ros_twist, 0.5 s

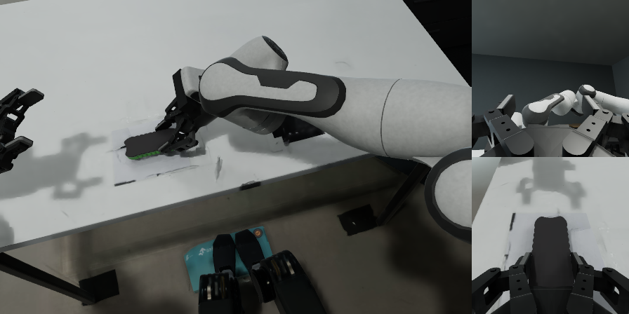R 722 129 37, 1 75 -66, 100 -2 -1, 48. L 634 310 287, -14 -84 52, -99 16 0, 85. Camera 209 86 769, 50 -12 -86, -24 -97 0

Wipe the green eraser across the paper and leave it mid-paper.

right_twist: {linear: {x: 0.000, y: 0.001, z: -0.009}, angular: {x: 0.00, y: 0.00, z: 0.00}}
right_gripper: {position: 0.009}
left_twist: {linear: {x: -0.002, y: 0.004, z: 0.001}, angular: {x: -0.01, y: 0.00, z: 0.01}}
left_gripper: {position: 0.085}
